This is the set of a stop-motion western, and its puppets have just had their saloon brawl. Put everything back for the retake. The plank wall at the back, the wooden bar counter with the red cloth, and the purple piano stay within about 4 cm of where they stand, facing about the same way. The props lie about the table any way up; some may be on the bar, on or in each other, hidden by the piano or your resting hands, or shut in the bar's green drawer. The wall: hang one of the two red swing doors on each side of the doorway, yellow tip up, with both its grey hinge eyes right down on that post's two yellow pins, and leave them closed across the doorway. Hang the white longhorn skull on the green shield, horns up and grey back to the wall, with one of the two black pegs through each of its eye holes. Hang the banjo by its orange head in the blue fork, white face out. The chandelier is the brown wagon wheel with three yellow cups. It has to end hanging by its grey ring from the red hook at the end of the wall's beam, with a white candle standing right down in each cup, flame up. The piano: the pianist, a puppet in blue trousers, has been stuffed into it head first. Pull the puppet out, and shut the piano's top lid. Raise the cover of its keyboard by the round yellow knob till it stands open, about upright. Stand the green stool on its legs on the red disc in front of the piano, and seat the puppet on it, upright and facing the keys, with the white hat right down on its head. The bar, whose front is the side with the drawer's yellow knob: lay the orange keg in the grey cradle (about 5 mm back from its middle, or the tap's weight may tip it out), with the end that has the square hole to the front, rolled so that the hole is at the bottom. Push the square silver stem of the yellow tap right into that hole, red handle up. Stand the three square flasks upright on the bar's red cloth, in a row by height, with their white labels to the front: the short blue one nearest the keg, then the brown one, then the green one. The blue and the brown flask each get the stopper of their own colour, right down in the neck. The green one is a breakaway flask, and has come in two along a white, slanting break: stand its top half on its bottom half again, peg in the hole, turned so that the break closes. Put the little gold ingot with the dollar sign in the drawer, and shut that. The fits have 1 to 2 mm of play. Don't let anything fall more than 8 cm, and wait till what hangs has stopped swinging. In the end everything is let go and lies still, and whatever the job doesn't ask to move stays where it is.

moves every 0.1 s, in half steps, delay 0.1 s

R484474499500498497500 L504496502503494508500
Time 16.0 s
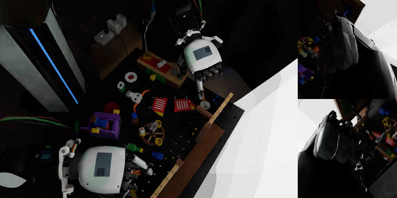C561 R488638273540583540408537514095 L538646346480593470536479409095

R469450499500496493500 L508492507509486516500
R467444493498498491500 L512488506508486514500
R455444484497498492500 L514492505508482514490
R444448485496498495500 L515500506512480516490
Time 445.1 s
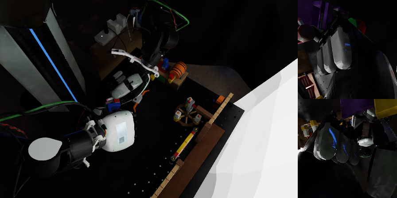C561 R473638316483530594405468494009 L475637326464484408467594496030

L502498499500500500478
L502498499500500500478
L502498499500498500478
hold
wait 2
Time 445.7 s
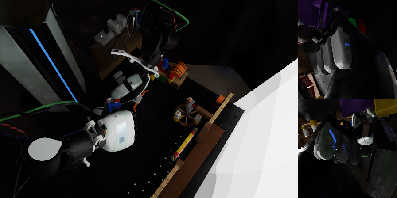C561 R473638316483530594405468494009 L475638326464484408467594497027

hold
R499500498500500500518
R500500500500500500518
R500500500500500500514
R501498502501500502508
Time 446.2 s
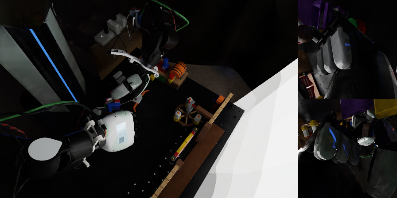C561 R473638316483531594405468493014 L475638326464484408467594497027

R501498502501502502506
R503498500503502500505
R503498500502502499505
R503498500502502499505
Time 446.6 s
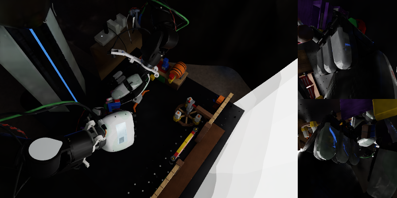C561 R473638316482531593406468493015 L475637326464484408467594497027

R503498500500502500505
R501498502501502502505
hold
hold
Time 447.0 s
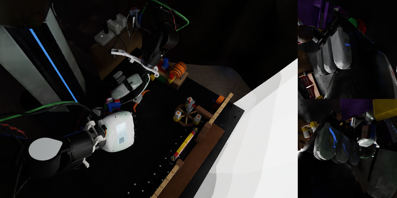C561 R473638316482531593406467493016 L475637326464484408467594497027

hold
hold
hold
R506490478500500497500
R509482456
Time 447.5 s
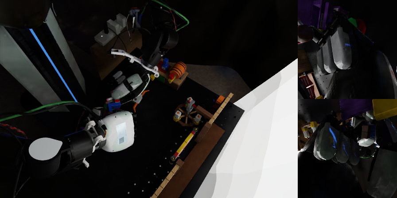C561 R473638316482531594406467493016 L475637326464484408467594497027

R506474435 L498474504506498505490
R498470424 L496452508516494511490
R493476435 L496450511513496510490
R487472442 L494458509511496512490
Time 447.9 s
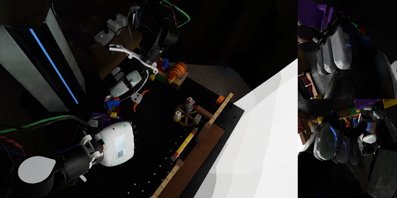C561 R473634305483531594406468493017 L475632326468489406463593502027

R475466441 L496470508517492512490
R470460437 L493472508518492514490
R482472456 L494480505509496508490
R477472457 L494486505509496508490
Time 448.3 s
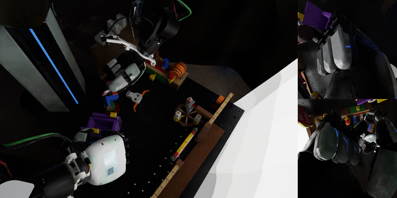C561 R469628295482531593405468493017 L474627327474496404455589509027

R469466453 L495488506514492512490
R463456445 L492484506516492515490
R461458439 L492484506516492515490
R461458439 L492488506518492514490
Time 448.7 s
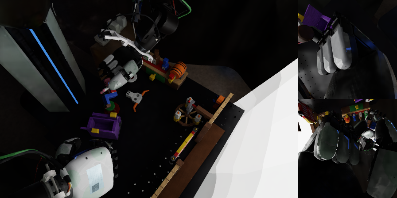C561 R463622287482531593406468492017 L473625328480504402446583515027

R463460441 L490488507518492514490
R461474439 L490490507518492517490
R462488436 L490490507519492518490
R467496447 L493494508518494514490
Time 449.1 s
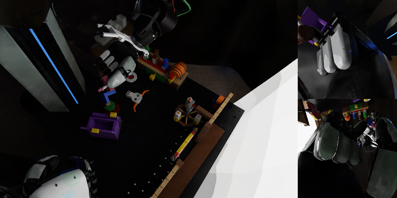C561 R455617275482532593405469493017 L472623329486516402436574522027

R484498469 L492494506519492516490
R498496491 L492496506523488520490
R504496502 L488498507524488522490
R502498503 L486500508527488522490
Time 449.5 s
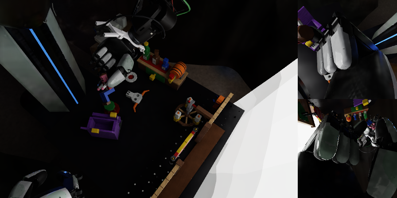C561 R451617269484531594405468494017 L471623330491530405425561526027

L488504507527488522490
L490508507527488522490
L490512507527488522490
L490516507527486522490
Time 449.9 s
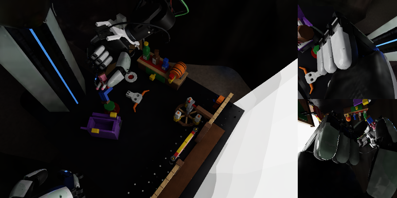C561 R451616270483531594405468494017 L470623331494546412414543528027

L491522504528486521490
L491526502527486522490
L490532500527486522490
L491540502528486521490
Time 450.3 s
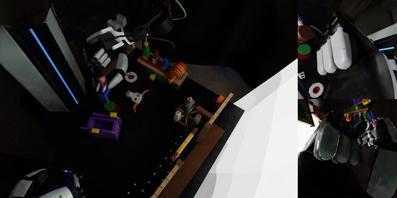C561 R451616270483531594405468494017 L468627332494563423405520524027

L491552504526488521490
L491556504524488519490
L492548503520492513490
L493540500510496507490
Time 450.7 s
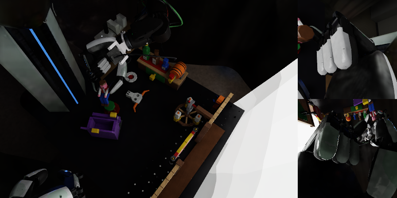C561 R451616270483531594405468494017 L467635333492573432402506518027

L494536499505498506490
L497534500504498505490
L496530501
L496524501504500502490
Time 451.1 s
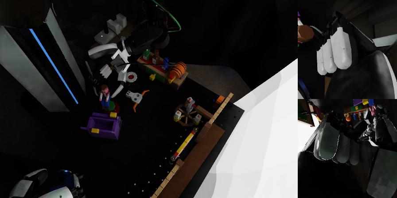C561 R451616270483531594405468494017 L467641333491575435401502516027

L494520499
L496518498502500503490
L496518498
L496518501504500502490
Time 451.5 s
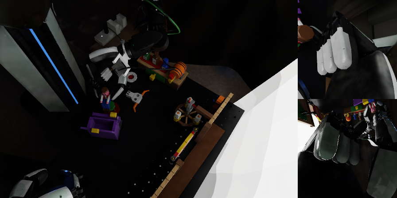C561 R451616270483531594405468494017 L467644333491576435401501515027

L496514501
L496506501
L497504500
L497504500
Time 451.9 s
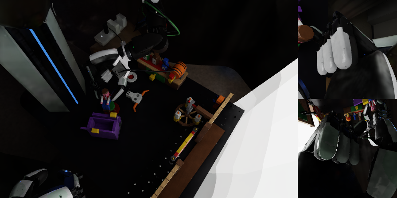C561 R451616270483531594405468494017 L467646333490576436401500515027

L497504500
L498502501
L498502501
L498510501
L500516500502502496490
L500520500502502496490
L496512498
L497512500502502499490
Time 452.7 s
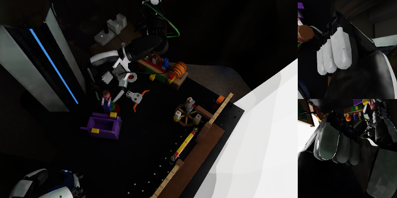C561 R451616270483531594405468494017 L467648333491577437401502516027

L497514500502504496490
L497518500504504495490
L497518502
L496516505
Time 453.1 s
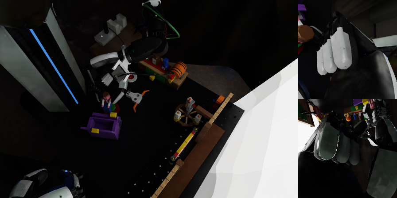C561 R451616270483531594405468494017 L467650332493578438402505518027

L498506501
hold
hold
hold
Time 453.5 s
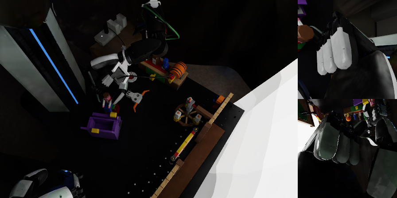C561 R451616270483531594405468494017 L467651333492579439402505518027

hold
L498498497498500501490
L498498494497498502490
L499500496
hold
L500502500
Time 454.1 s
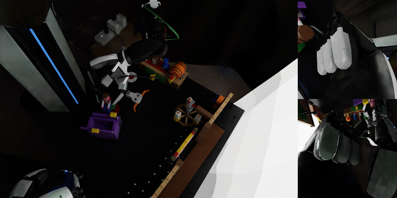C561 R451616270483531594405468494017 L467650332492578437402503517027

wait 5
L501500504
L502498509503500500490
L502498509
L502498506
L502500503
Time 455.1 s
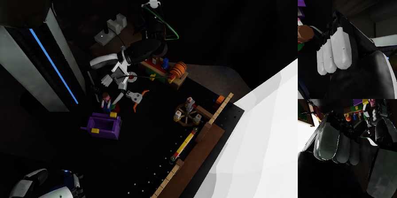C561 R451616270483531594405468494017 L466651332492578438402503517027

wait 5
L503488500
L502478503
L504472502
L504472502
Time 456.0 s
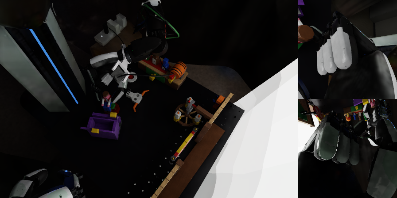C561 R451616270483531594405468494017 L467649333492579439402503517027

L503482500
L502490499
L502496499
hold
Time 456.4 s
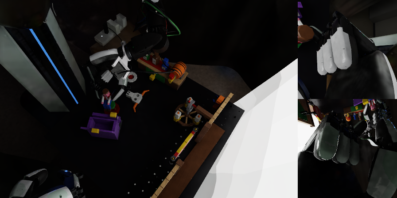C561 R451616270483531594405468494017 L467646333492578439402503517027

hold
L500466497485502494490
L502434496473502488490
L502430499470502483490
L505446504470502477490
L506460505471504475490
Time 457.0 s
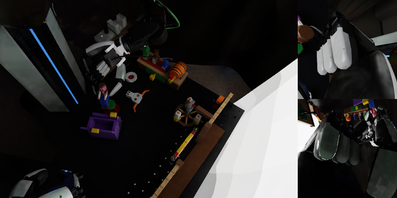C561 R451616270483531594405468494017 L467637333496568427403515518027

L504460505471504475490
L502462503471504475490
L500464503471504475490
L502466503471504472490
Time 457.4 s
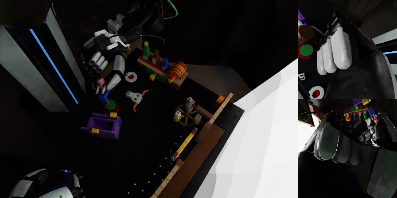C561 R451616270483531594405468494017 L467630333504552415408536518027

L502468503471504472490
L501470502472504473490
L502472503472504473490
L500474503472506473490
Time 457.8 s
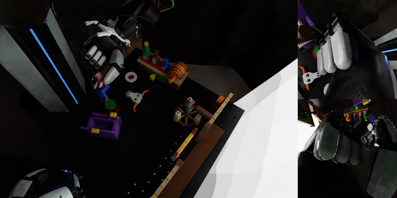C561 R451616270483531594405468494017 L467624334508530405420558512027

L501476502474506472490
L501476502474506472490
L501476502473506471490
L501478502473506471490
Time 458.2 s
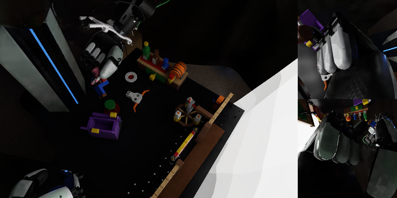C561 R451616270483531594405468494017 L466620334507514401432573505027

L501480502474506472490
L501482502475506471490
L501484502475506471490
L501484502475508471490
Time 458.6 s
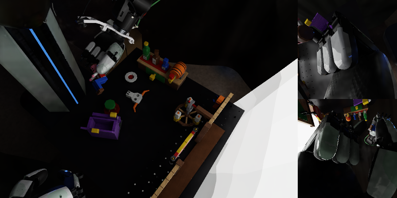C561 R451616270483531594405468494017 L466617334502495400448585494027

L501486502478508471490
L503488500478508471490
L500488500477508470490
L502488499477508470490
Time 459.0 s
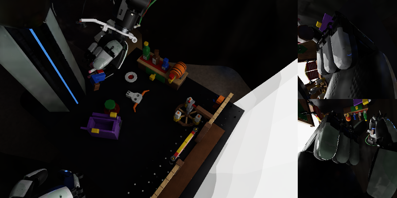C561 R451616270483531594405468494017 L466614334491477403469593481027

L500488500477508470490
L503490500480508470490
L501490502480510470490
L503490500480510470490
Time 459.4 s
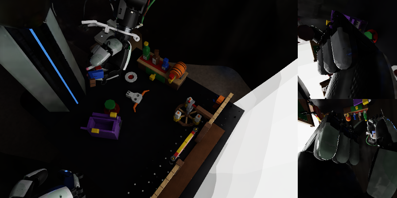C561 R451616270483531594405468494017 L466612334479468408486594471027

L503490498478508471490
L502490499479510468490
L502492499479510468490
L502492499479510468490
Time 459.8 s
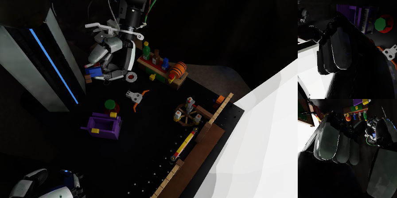C561 R451616270483531594405468494017 L466610334464462415504590457027

L504492499480508470490
L504492499481508469490
L503490498481510469490
L500490497480510470490
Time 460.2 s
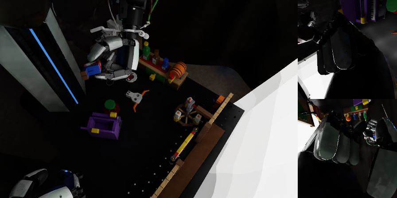C561 R451616270483531594405468494017 L466610335449461423520581445027

L502490496479510468490
L502492496480510467490
L503494498481510469490
L502492496480512470490
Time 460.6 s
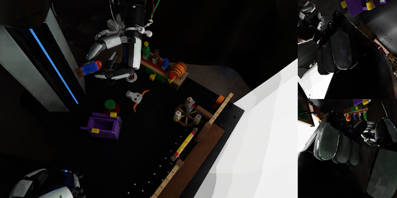C561 R451616270483531594405468494017 L466609335433466434534566432027

L502490496479510468490
L504492495481510469490
L500492497481512469490
L502492496480510470490
